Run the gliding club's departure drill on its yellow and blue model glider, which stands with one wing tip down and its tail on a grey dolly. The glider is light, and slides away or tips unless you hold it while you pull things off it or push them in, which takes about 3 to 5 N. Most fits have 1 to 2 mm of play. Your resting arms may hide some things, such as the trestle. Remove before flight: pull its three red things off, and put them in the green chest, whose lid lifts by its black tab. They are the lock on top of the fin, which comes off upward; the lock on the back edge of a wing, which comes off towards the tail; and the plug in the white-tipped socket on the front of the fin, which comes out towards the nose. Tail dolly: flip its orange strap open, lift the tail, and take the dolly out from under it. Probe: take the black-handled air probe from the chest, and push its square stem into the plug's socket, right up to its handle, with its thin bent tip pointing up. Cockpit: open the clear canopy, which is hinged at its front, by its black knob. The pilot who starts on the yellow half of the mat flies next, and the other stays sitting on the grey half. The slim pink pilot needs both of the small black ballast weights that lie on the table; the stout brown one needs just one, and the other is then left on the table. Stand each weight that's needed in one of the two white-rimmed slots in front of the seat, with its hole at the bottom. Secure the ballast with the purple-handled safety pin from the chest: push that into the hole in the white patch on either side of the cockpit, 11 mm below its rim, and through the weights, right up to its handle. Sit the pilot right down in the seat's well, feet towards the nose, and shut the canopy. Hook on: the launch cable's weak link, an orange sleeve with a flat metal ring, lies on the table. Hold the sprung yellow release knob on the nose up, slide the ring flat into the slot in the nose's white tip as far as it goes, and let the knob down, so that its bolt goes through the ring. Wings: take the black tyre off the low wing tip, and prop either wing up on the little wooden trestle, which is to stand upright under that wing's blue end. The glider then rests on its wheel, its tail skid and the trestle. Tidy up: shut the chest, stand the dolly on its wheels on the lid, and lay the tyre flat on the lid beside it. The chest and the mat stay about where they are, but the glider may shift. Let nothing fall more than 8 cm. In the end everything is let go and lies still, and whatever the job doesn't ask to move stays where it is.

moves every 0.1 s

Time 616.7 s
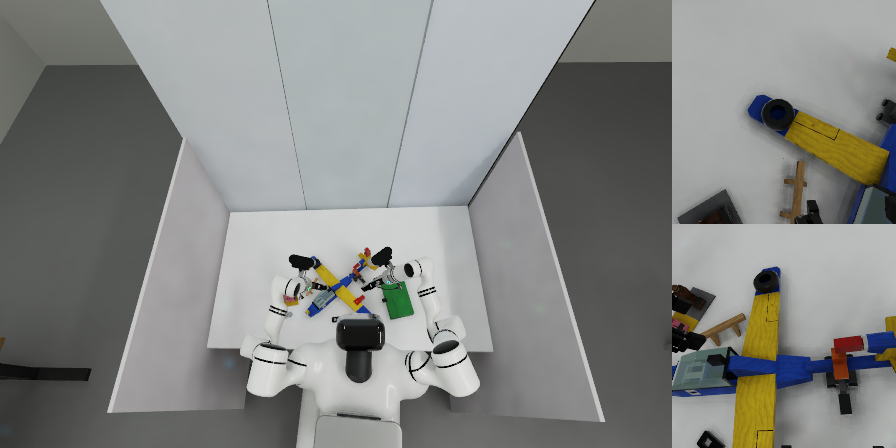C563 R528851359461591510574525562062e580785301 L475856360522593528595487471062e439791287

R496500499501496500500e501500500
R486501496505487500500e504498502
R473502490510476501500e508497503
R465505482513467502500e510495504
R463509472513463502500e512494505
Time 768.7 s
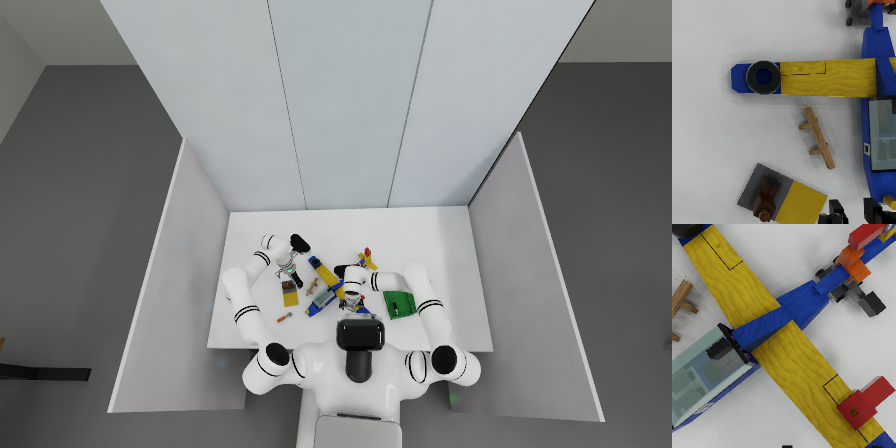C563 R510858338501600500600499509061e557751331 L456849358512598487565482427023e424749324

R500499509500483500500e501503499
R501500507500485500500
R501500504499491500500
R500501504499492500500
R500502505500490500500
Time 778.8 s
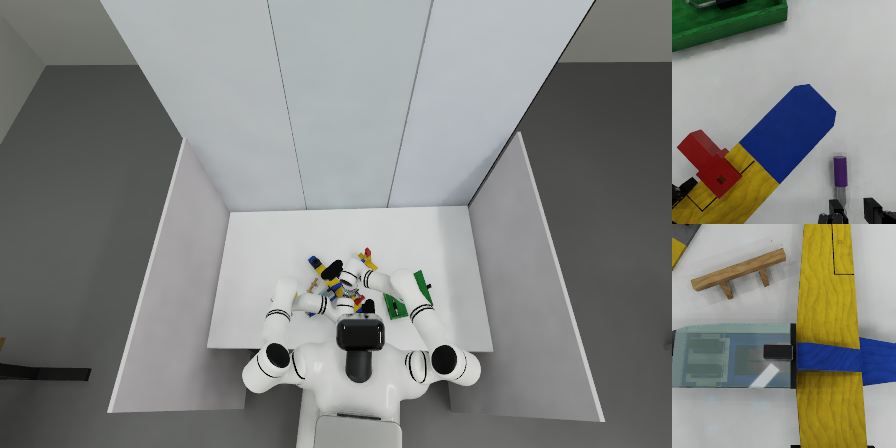C563 R508868349501600500575499566048e549757326 L505872319500600500499500400023e455769323

hold
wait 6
L501502499
L503504500
L506507500
L507508500
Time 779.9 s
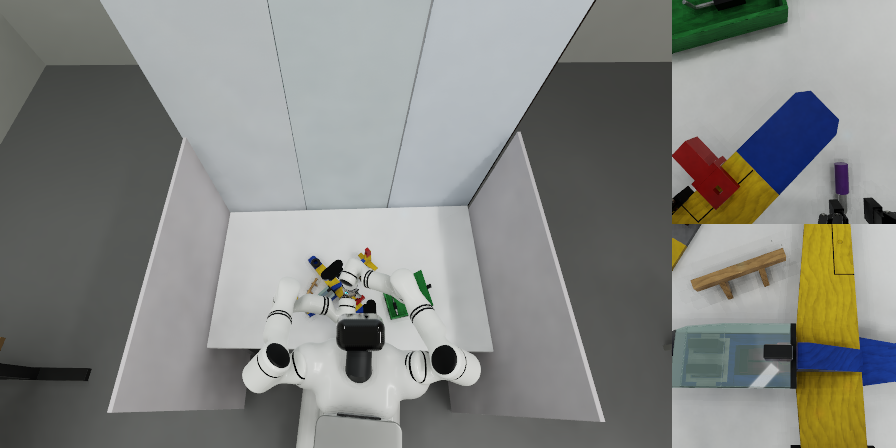C563 R508868349501600500575499566048e549757326 L507874319500600500500500400023e457770322

L508508499e507512491
L508508500e507512490
L508509499
L507509500
L506509500
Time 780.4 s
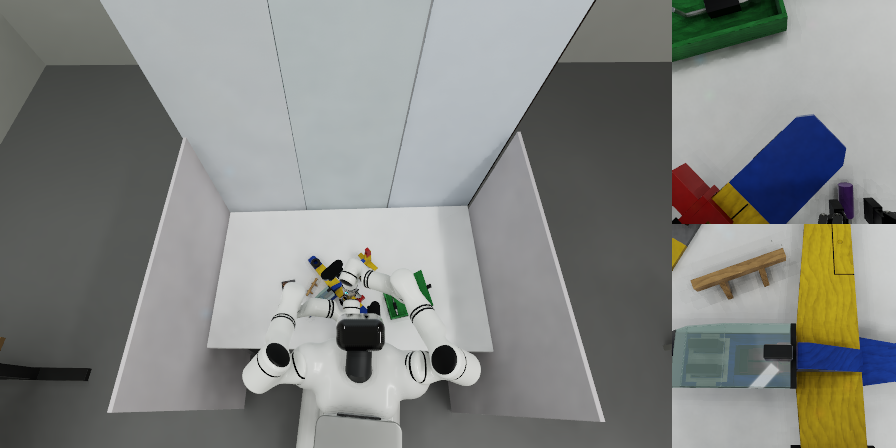C563 R508868349501600500575499566048e549757326 L511878319500600499499499400023e461774319

L505509501
L502509500
L501508499
L500506500
L500503500
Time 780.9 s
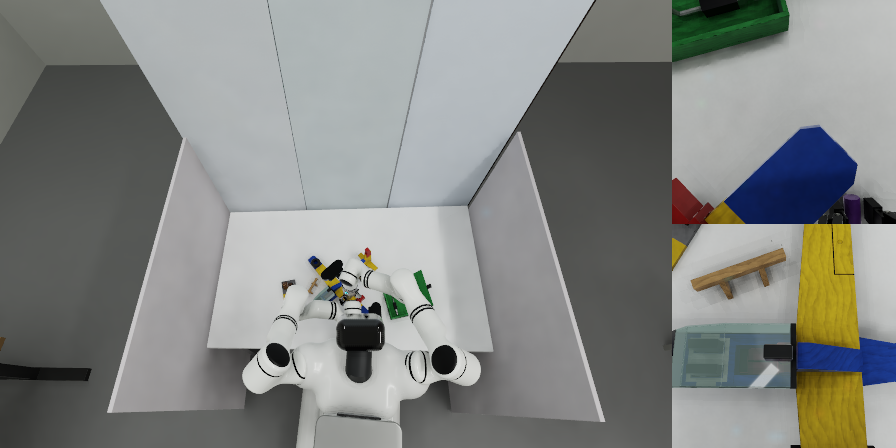C563 R508868349501600500575499566048e549757326 L512881319500600500499500400023e463776318

L499501500500500500476
L500501500500501500476e499504496
L500501500500500500488e499504496
L500501500500499500489
L500500500500500500488
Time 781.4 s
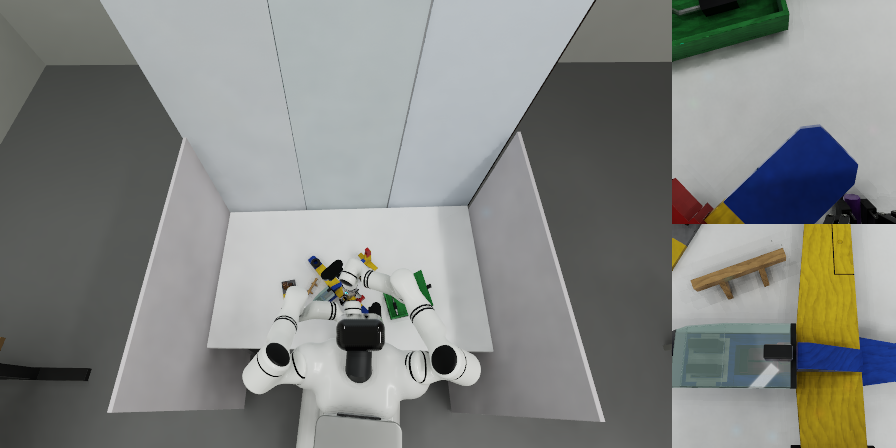C563 R508868349501600500575499566048e549757326 L512881319500600499499499400012e462776317

L500497500
L500494500
L500491501
L499489502
L496490503501505499490
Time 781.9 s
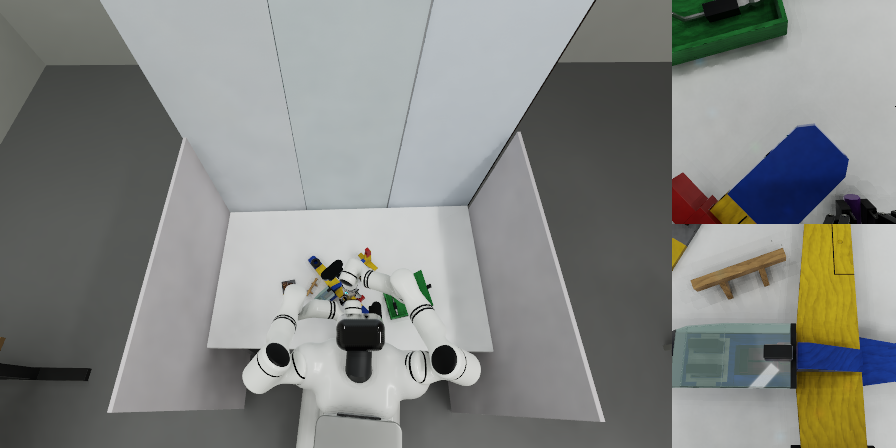C563 R508868349501600500575499566048e549757326 L512878319500600500498500400013e461775318

L493492504502509497490
L490494506503511496490
L489496507503512496490
L489496507503512496490
L489496506503511496490e474502495
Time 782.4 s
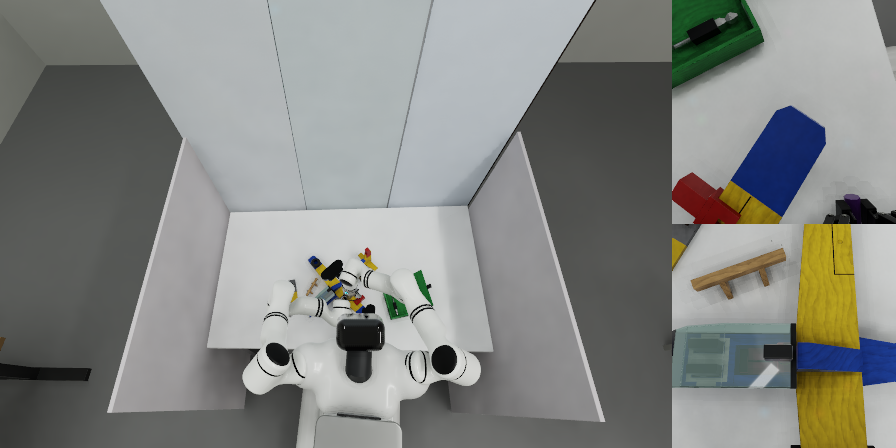C563 R508868349501600500575499566048e549757326 L507875321508600503477505403013e451772321

L489495506503511496490e473504492
L489495506503511496490
L490496507503511495490
L490496506503511495490
L492497504502506498490e483504491
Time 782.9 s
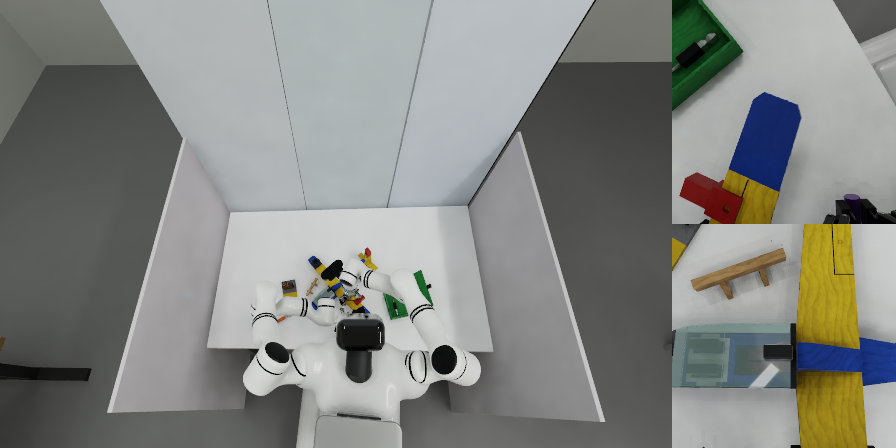C563 R508868349501600500575499566048e549757326 L502873324516599506459512409013e439771319

L494497504502506498490e485506489
L494497503502508497490
L493498504502507497490
L493498503501506497490
L494497503501507497490e486501491
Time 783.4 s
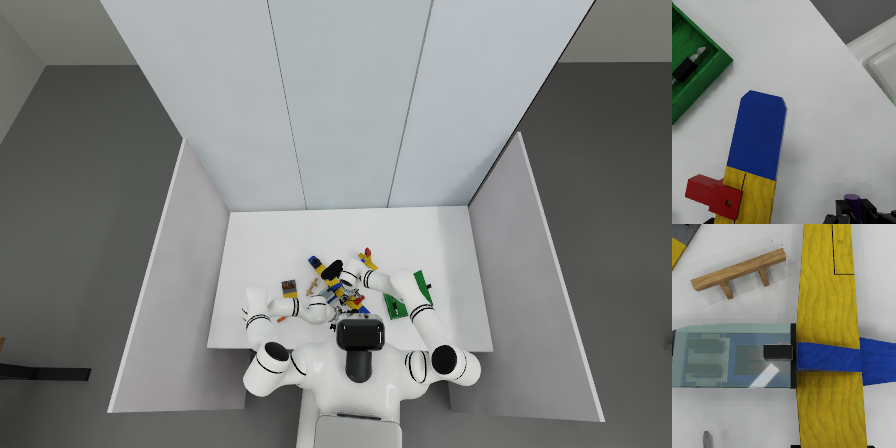C563 R508868349501600500575499566048e549757326 L500872326522597506448517416013e432770317

L493497503502507498490e486503490
L495498501501503499490
L495498502501504499490
L496498503501505498490
L495498503501504498490e490501493
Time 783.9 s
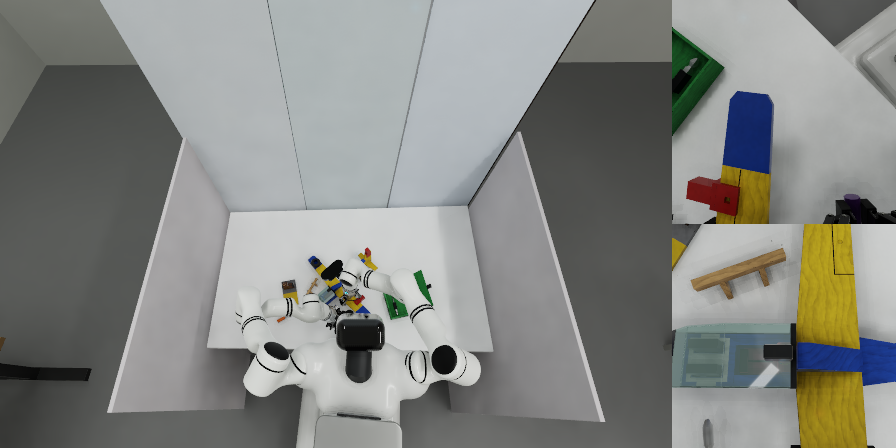C563 R508868349501600500575499566048e549757326 L498871327526597506441520422013e428770314

L496498503502504498490e491503491
L495499502501503499490
L496499502501503499490
L497498502501503499490
L496499502501503499490
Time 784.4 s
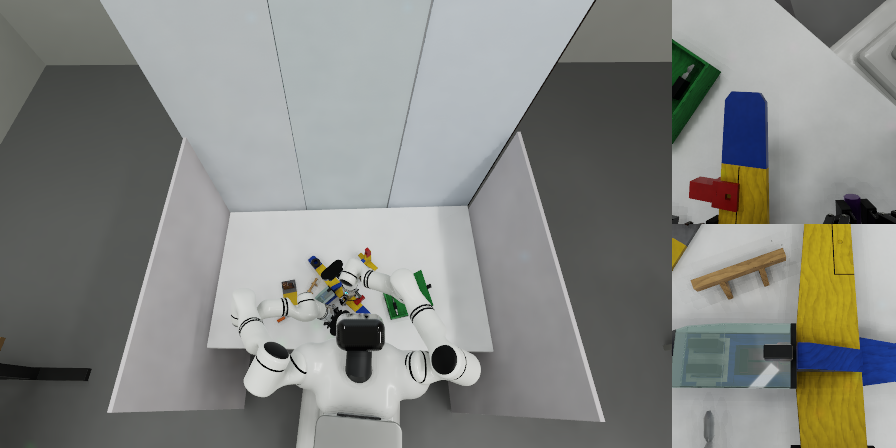C563 R508868349501600500575499566048e549757326 L496870327528596506437523426013e425769313

L496499502501504499490e494502494
L496498503501504499490e494503493
L496499502500502499490
L495499502501502499490
L495499503501503499490
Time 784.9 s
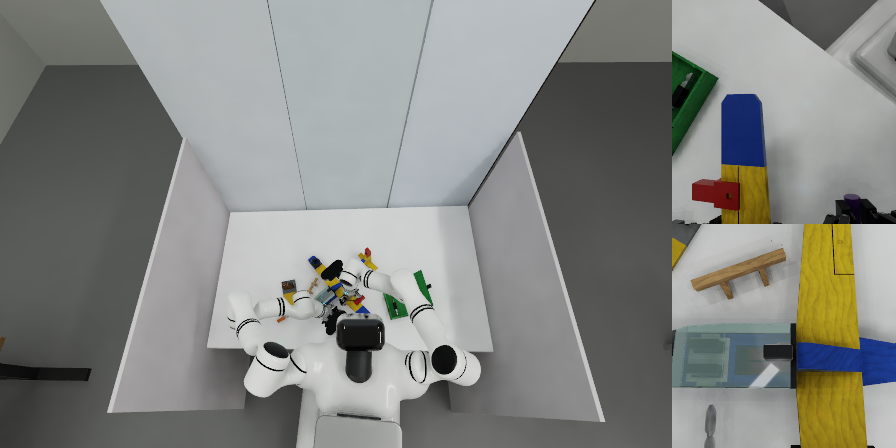C563 R508868349501600500575499566048e549757326 L495869328531595505433526430013e423769311

L497500501
L497500502501502500490
L497499503501503499490
L497499502e496501495
L497500502e498503495
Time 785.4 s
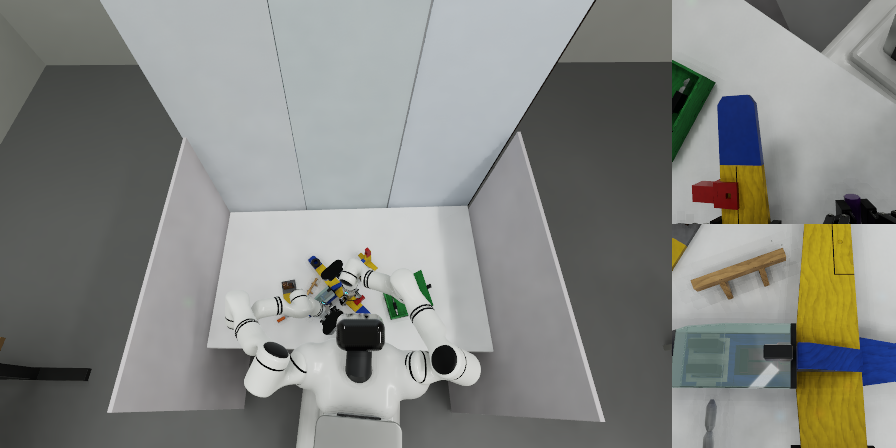C563 R508868349501600500575499566048e549757326 L494869329532595505431527433013e421768311

hold
hold
hold
L499500501501500501505
L498500502
L499500502
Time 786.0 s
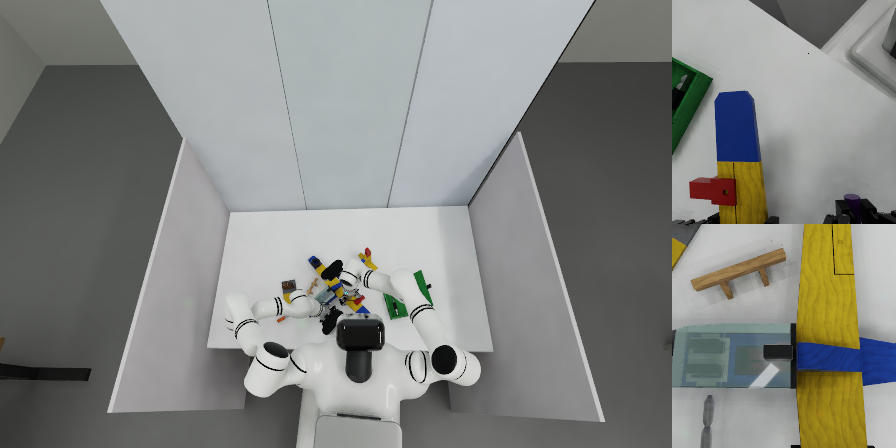C563 R508868349501600500575499566048e549757326 L493869329531595505431527433013e421768310

hold
hold
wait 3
L499500501501499500500
L499500502
L499500501
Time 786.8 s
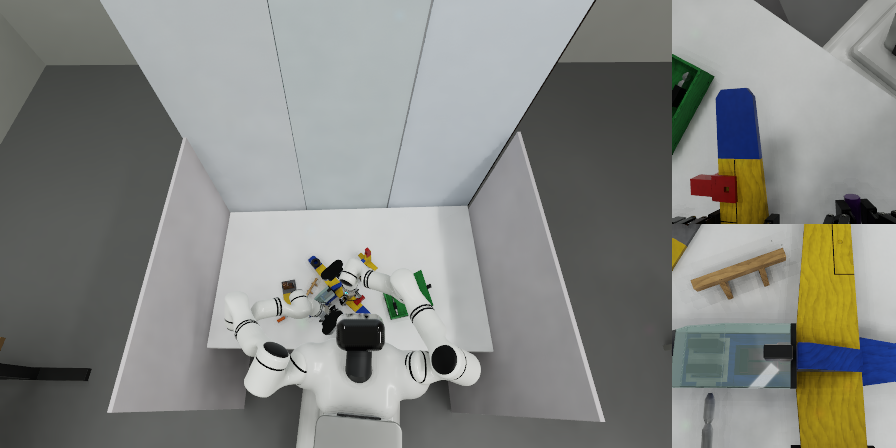C563 R508868349501600500575499566048e549757326 L493869329531595506431527432013e421768310

L498500502
L498501503
L498501503
L498500503
L498500503
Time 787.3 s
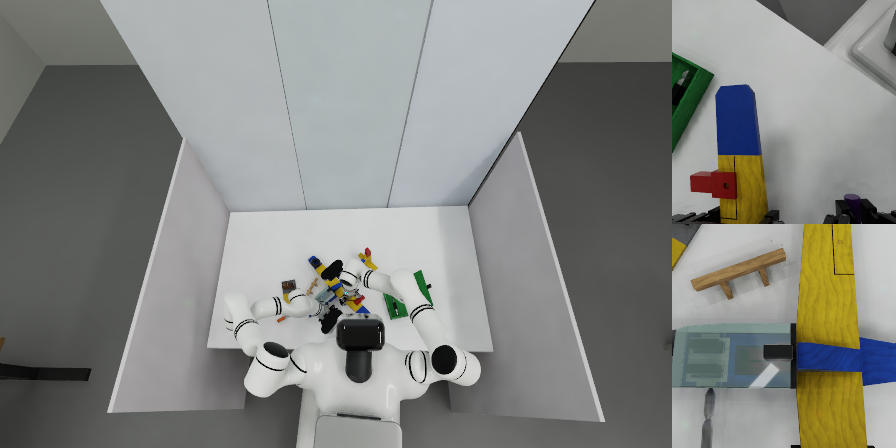C563 R508868349501600500575499566048e549757326 L492869330532595506431527432013e421768310

L497501503
L498501503
L497501503
L498500503
L497501503
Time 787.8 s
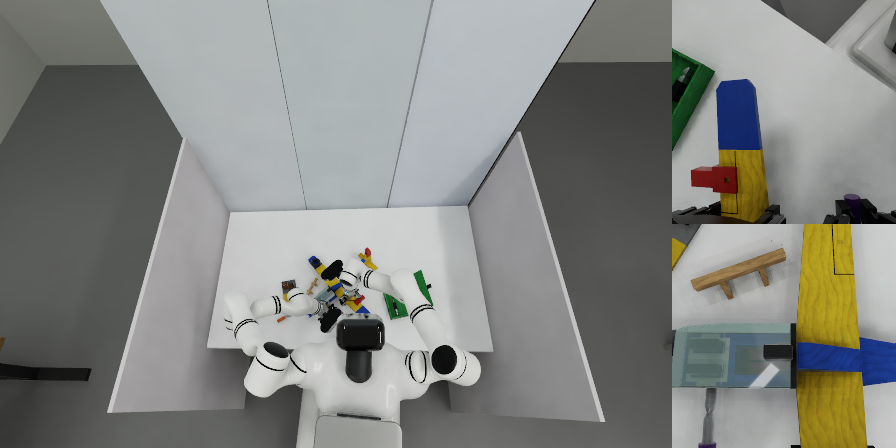C563 R508868349501600500575499566048e549757326 L492870331532595506432527432013e420768310

L496501504e499503497
L496501504
L496502504
L496502505
L495502505
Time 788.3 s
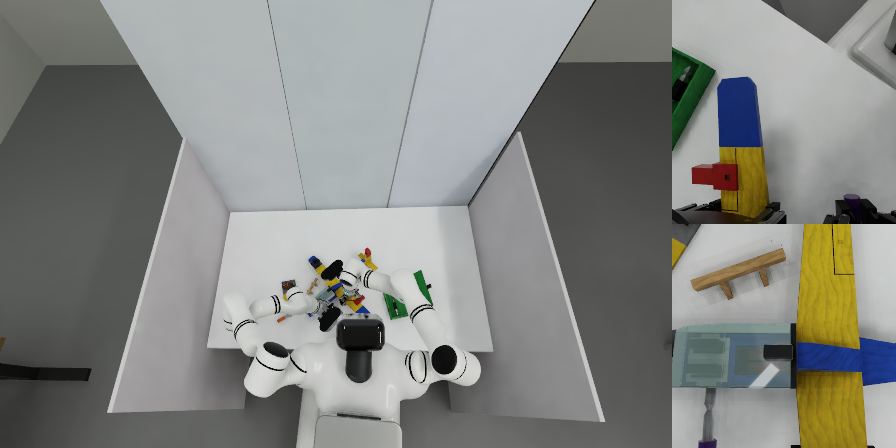C563 R508868349501600500575499566048e549757326 L491870332532595506432527432013e420768310

L495502505
L497501502
L498500501
hold
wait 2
L498501503
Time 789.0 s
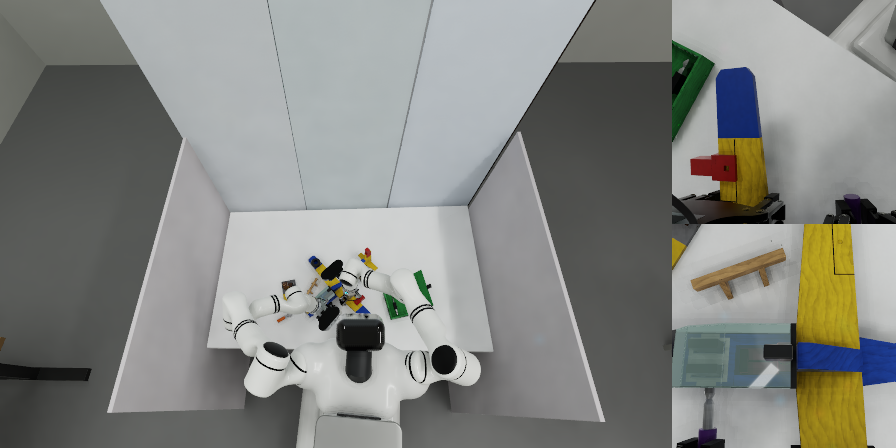C563 R508868349501600500575499566048e549757326 L490870333532595506432527432013e420768310

L496501505
L495501506
L495501505
L496501505
L497501504
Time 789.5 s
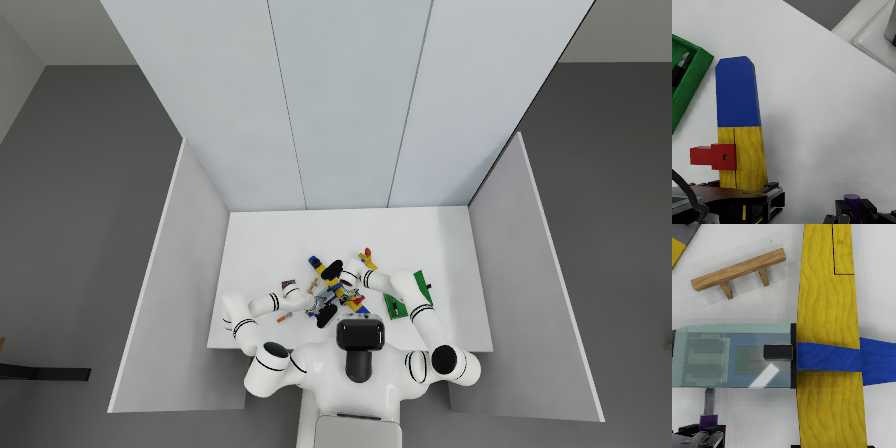C563 R508868349501600500575499566048e549757326 L488871335532595506432527432013e420767310

L496501504
L496501504
L497501504
L496501504
L495502505
